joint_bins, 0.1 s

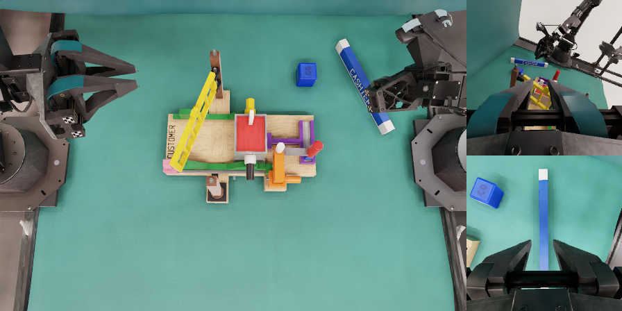R joints -25 -28 67 -35 34 70, 148 -289 72, 45 20 -87, 37 -93 -2, 29. L joints 15 -47 63 31 -10 -46, 69 157 278, 18 -97 -13, -94 -21 27, 21. Camera -130 10 673, 22 0 -98, 0 -100 0

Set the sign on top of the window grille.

128 128 128 129 128 127 119 122 121 130 131 138 129 85
